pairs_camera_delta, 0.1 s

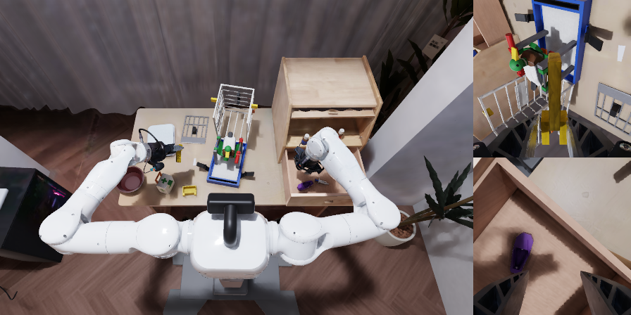R 298 44 1230, -8 45 89, -66 -69 29, 49. L -252 -42 1178, 66 -11 75, -73 15 67, 22. Camera 1274, 1 -48 -88

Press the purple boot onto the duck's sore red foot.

R: position x=+44 y=+33 z=+36 rotation rx=-2.7 ry=+6.9 rz=+8.6 | L: position x=-36 y=+18 z=+22 rotation rx=+5.5 ry=-4.1 rz=+13.1 grip=-22
